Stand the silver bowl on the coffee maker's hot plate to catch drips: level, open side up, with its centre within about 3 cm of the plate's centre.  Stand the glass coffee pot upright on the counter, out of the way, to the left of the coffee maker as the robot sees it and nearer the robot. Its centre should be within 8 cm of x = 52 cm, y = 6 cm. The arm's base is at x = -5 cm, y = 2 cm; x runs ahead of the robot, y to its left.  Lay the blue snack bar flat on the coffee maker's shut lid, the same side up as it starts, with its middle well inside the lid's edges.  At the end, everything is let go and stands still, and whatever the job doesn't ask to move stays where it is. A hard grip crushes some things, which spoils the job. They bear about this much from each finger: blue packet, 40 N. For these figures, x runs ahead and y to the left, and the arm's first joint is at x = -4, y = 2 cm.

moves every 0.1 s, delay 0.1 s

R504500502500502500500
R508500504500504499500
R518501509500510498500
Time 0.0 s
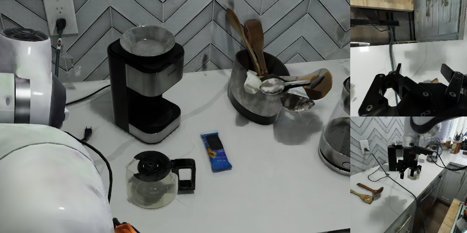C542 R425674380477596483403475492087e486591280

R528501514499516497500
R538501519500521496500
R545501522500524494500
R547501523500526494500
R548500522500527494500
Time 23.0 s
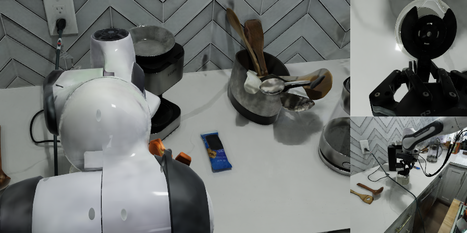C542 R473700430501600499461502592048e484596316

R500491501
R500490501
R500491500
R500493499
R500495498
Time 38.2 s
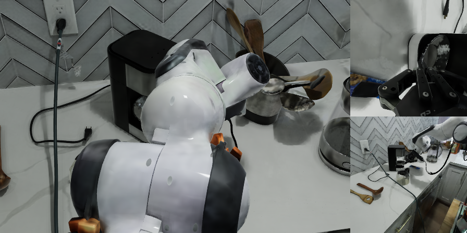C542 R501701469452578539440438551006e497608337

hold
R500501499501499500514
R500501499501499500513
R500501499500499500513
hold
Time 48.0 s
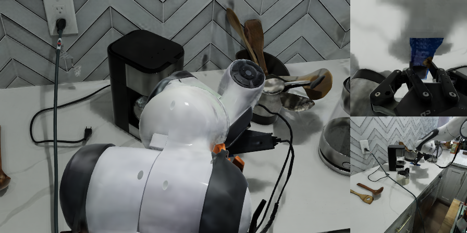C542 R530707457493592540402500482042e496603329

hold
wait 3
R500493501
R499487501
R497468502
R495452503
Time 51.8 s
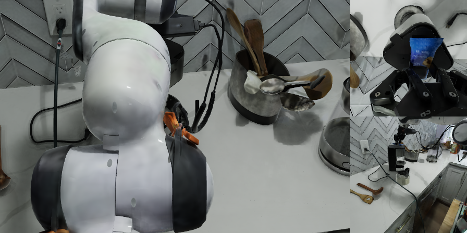C542 R485650481494592538402501482042e486607337

R495514512
R496512510
R496510510
R495508509
R495506509
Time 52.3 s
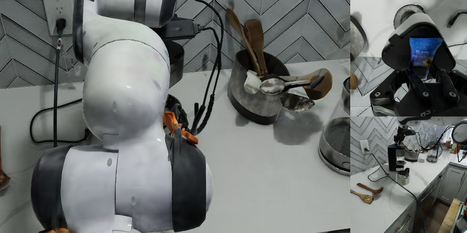C542 R485652482494592538402501482042e486608337

R495506509
R495506509
R496506508
R498505506
R500502504
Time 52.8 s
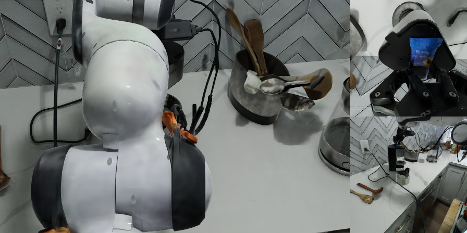C542 R484653484494592540402501482042e486608338

R502500502
R502500501
R502500501
hold
hold
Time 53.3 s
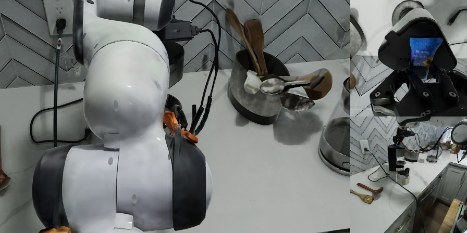C542 R484653484493591540402501482042e486609338

hold
hold
hold
R499500499500499500522
R499500499500499500522
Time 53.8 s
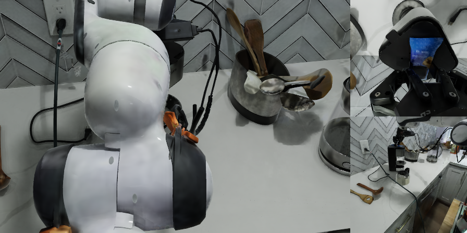C542 R485653485493591540402501482042e486609339

R499500499500499500522
R499500499500500500516
R499499499500500500507
R499498499
R499498499
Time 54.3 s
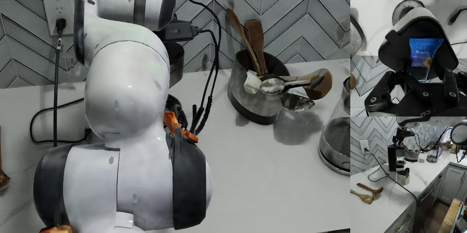C542 R484654485493591540402501482064e486609339

R500498499
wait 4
R500494496500500500524
R501489494500500500524
R502474485500500500522
R503461475499500500513
R505453465
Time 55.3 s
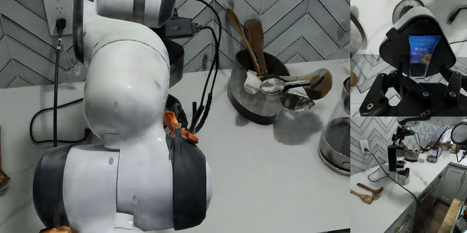C542 R484649483493591541402501482088e486607337

R507450459
R507461463
R506475469
R505491479
R505502487
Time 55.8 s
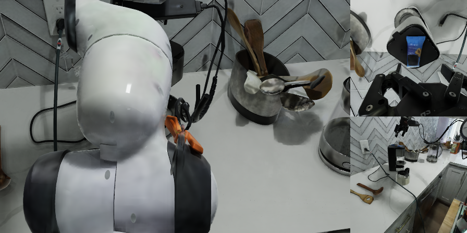C542 R485633474492591541402500482088e487603330

R505507492
R504508493
R504506494
R504504494
R504502495
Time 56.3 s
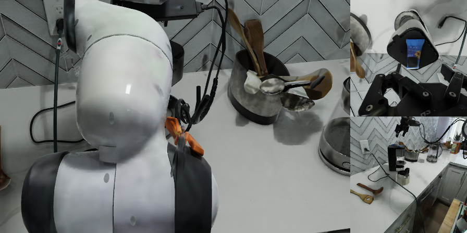C542 R485634472493591540402500482088e487602328

R502501496
R501500498
hold
hold
R499500502
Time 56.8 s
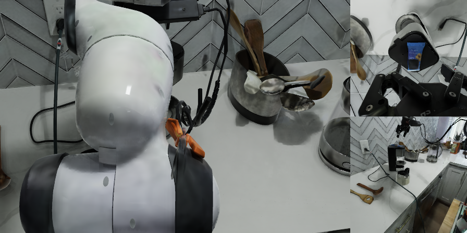C542 R486634470493592539402500482088e487601327

R499500503
R499500502
R499500502
hold
hold
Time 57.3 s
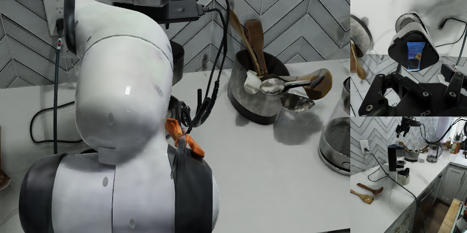C542 R486634471493592540402501482088e487601327

hold
hold
hold
hold
hold
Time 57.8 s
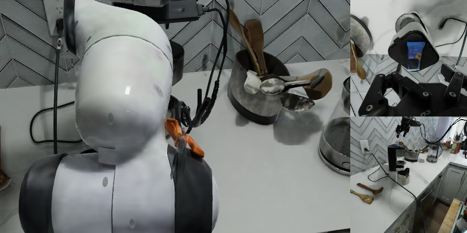C542 R486634471493592540402501482088e487601327

hold
hold
hold
hold
hold
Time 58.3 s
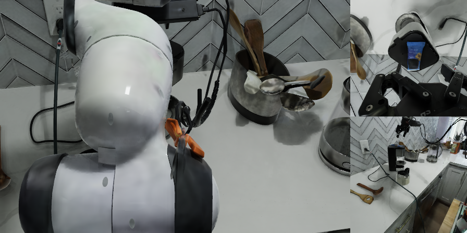C542 R486634471493592540402501482088e487601327

done
